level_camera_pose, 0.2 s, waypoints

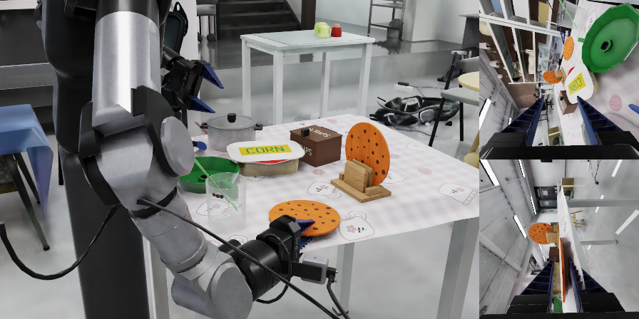R 137 491 840, 69 3 72, -2 100 -3, 30. L -64 325 1220, 68 32 -67, -33 94 11, 70. Camera 495, 0 37 93, 100 1 0
R534623460569503572498600497030 L484581555568532433467594511070

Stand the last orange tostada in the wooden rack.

R534623460569503572498600497000
